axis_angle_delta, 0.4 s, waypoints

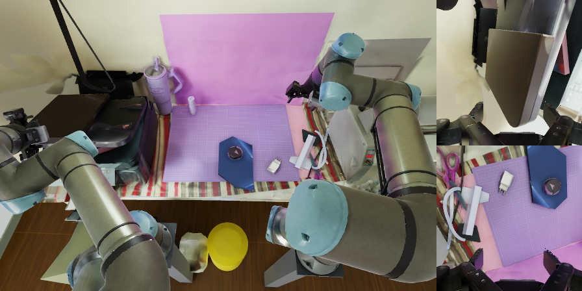R 463 -236 286, 24 13 -96, 21 96 18, 88. L 243 639 369, 67 32 -67, -65 -18 -73, 88. Camera -192 32 974, 55 4 -83, 5 -100 -2

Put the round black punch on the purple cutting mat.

right position: -0.6 12.0 -11.0; rotation: -0.07 0.78 -0.62 12.1
left position: -0.1 0.0 0.1
